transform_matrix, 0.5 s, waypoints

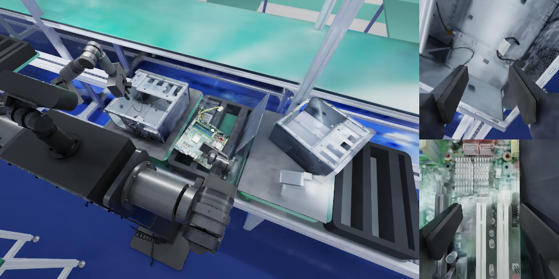R 425 -257 128, 57 14 -81, -13 -96 -25, 52. L 460 274 341, 12 -5 -99, -89 -45 -8, 36. Camera -98 -430 1130, 49 19 -85, 37 -93 0
right matrix: 0.813 -0.128 0.569 0.425 -0.247 -0.959 0.136 -0.257 0.528 -0.251 -0.811 0.128; gripper: 0.052
left matrix: 0.447 -0.887 0.117 0.460 -0.889 -0.455 -0.052 0.274 0.099 -0.080 -0.992 0.341; gripper: 0.036

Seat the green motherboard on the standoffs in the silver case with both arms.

right matrix: 0.817 -0.120 0.565 0.426 -0.240 -0.960 0.142 -0.257 0.525 -0.251 -0.813 0.121; gripper: 0.000
left matrix: -0.314 -0.915 0.252 0.459 -0.949 0.311 -0.052 0.164 -0.031 -0.256 -0.966 0.342
